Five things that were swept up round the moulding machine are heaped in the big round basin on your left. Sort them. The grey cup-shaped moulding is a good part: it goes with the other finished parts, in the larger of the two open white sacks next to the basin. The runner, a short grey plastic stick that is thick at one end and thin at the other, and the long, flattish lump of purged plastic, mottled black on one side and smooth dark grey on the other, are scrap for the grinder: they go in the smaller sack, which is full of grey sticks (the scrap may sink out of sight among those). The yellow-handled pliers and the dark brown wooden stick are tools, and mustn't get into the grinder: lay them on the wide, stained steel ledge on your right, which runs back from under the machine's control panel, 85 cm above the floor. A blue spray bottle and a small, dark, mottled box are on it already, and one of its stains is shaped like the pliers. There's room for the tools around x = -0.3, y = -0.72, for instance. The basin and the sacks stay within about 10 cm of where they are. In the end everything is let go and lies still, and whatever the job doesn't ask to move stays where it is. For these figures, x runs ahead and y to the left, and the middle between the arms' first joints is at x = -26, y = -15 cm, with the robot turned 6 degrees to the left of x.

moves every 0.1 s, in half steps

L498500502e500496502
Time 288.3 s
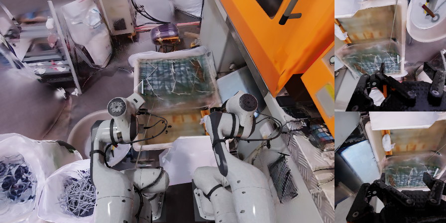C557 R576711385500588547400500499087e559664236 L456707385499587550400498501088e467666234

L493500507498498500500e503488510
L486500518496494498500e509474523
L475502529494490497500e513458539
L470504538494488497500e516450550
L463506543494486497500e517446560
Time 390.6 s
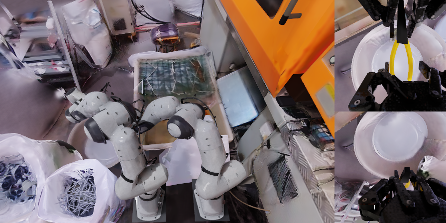C557 R398777404453587517466501406031e523674352 L382780408524597490466499406072e444658343

R497498494 L502500504502498500513
R498498496 L502500504
hold
hold
hold
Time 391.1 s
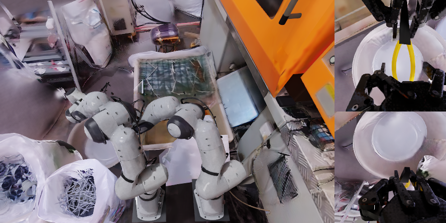C557 R397777403453587517466500406031e523674351 L383780408524597491467500406085e444658343

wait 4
L471478510
L442454521
L426440525
L430446523
L432450524
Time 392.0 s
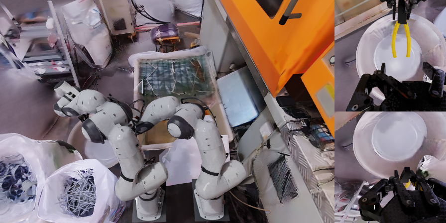C557 R397777403453587517466500406031e523674351 L368768414524597492467501405085e439662345

L430448525
L457468513
L488494503
L506508501
hold
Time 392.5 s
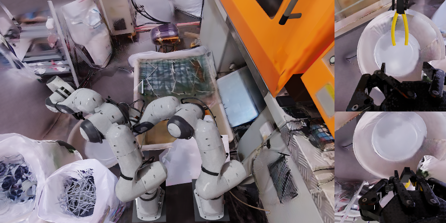C557 R397777403453587517466500406031e523674351 L361763416524597491467500406085e434667347

hold
hold
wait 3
R505496507e502498500
R517482526503502496490e510488497
R539458554509506491490e517474490
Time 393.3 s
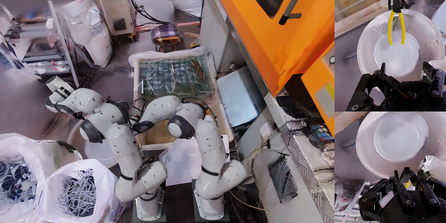C557 R400775407455587519465502406031e525672351 L361763416524597492467500406085e434667347

R560432579513512488490e526458481
R580410597514516486490e533448472
R604392608516520482490e538442463
R629368613518524480490e545436452
R653342613519528478490e551432441
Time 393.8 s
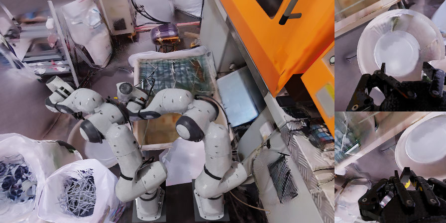C557 R427746435474588539450523416031e535658341 L361763416525597492467500406085e434667347

R680324603517532478490e556430429
R702306584515538478490e556434417
R721290558516542480490e557438404
R738280522514546482490e557446390
R752280484512548486490e556454378
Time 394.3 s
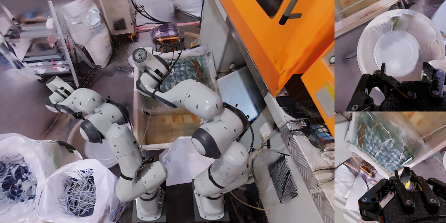C557 R478696451506583555431543443031e548643320 L361763416524597492467500406085e434667347

R755284441509550491490e551466371
R750294397507550495490e544480364
R740310354506550497490e533494359
R726330318504550503490e529510355
R702360288503548510490e519524359
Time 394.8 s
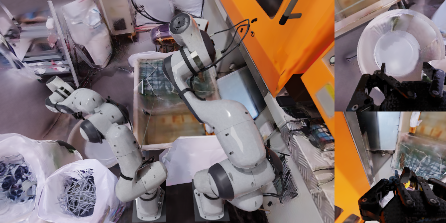C557 R551639415538578550413549490031e560640280 L361763416524597492467500406085e434667347

R675390267502544514490e510536364
R649418252502540516490e504550369
R618446246502534520490e497560377
R589472250503530522490e491568388
R564498261503526522490e484572401
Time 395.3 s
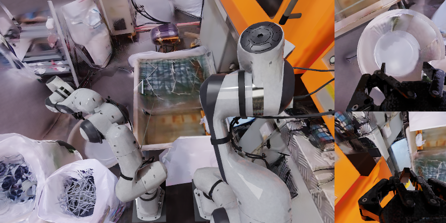C557 R584622348541583537409533525031e559655247 L361763416524597492467500406085e434667347

R542516277503522522490e482574414
R524530298505516522490e479574426
R511538321504512520490e480572438
R500542349504510518490e480564452
R494542380502506516490e482554464
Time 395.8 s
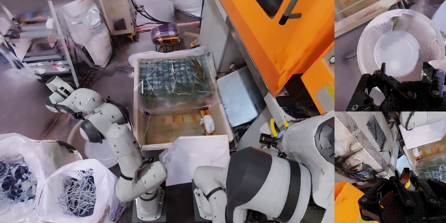C557 R588631298531588535410516540031e555673229 L361763416524597492467500406085e434667347

R493536410501504512490e485542474
R493526438503502508490e490532483
R494514466e495518491
R499506492e500504498
R503500506
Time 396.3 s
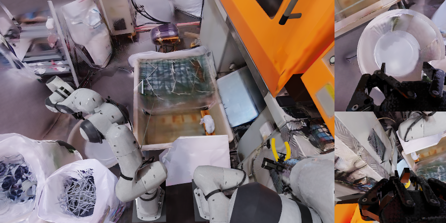C557 R587637286528589535410511543031e552680225 L361763416524597492467500406085e434667347

R503498508
R502496504
R502496502
R500498504
R500498504
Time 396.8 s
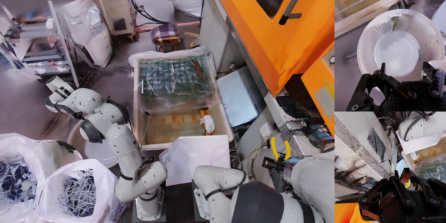C557 R587636286528589536410511542031e552680225 L361763416524597492467500406085e434667347

hold
hold
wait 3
R510502503500504502490e496500500
R539504509504512502490e486504500
R583508516510524501490e470510500
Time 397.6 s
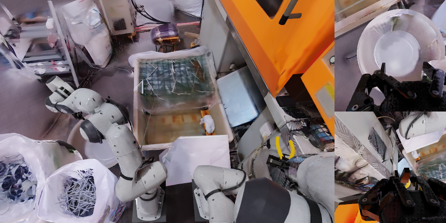C557 R593636288529589536413509548031e551680226 L361763416524597492467500406085e434667347

R620518512516534498490e452518500
R645532497518540496490e437526499
R658548475517544494490e428530503
R660562455517544490490e425532509
R649572436515542488490e423534511
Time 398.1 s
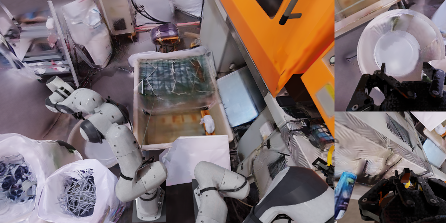C557 R631647282546581536437501578031e537686227 L361763416524597492467500406085e434667347

R628578424512538486490e425536515
R604576425508532487490e434530518
R579566436507526487490e446526519
R552552449505518489490e458522515
R527530471503510494490e473514509
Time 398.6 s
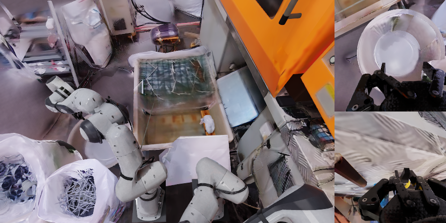C557 R653663265561574528458500591031e523692230 L361763416524597492467500406085e434667347

R509510489e490506503
hold
hold
hold
hold
R500500500500500500530
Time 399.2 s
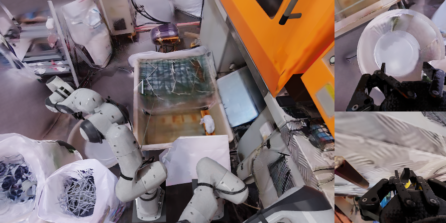C557 R654664264562573528459500591031e522693231 L361763416524597491467500406085e434667347

R500500500500500500530
R500500500500500500530
R498502500500500500523
R498502500500500500514
R498502500500500500506
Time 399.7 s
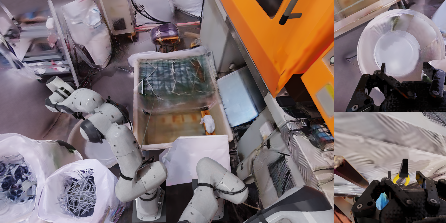C557 R654664264562573528459500591060e522693231 L361763416524597491467500406085e434667347

hold
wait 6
R476462489
R451422478
R432396470
R438402473
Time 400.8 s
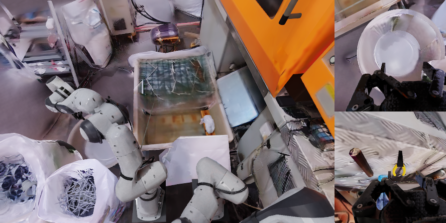C557 R643649259563573528460500592060e521690233 L361763416524597491467500406085e434667347

R470448487
R492486497
R506508503
R504500502
hold
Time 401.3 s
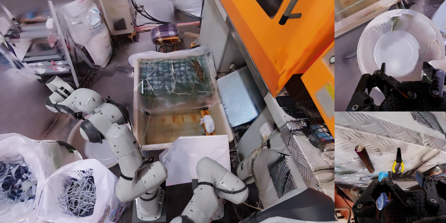C557 R641645258562573528459500591060e521686234 L361763416524597491467500406085e434667347

hold
hold
hold
hold
hold
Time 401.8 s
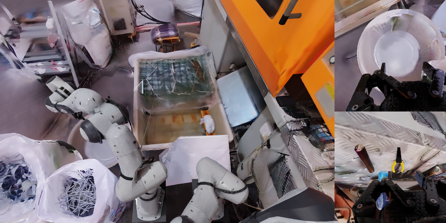C557 R641645259562573528459500591060e522686234 L361763416524597491467500406085e434667347

hold
hold
hold
hold
hold
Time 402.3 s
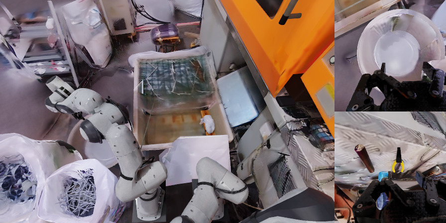C557 R641645259562573528459500591060e522686234 L361763416524597491467500406085e434667347

hold
hold
hold
hold
hold
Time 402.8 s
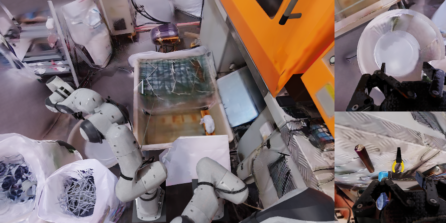C557 R641645259562573528459500591060e522686234 L361763416524597491467500406085e434667347

done
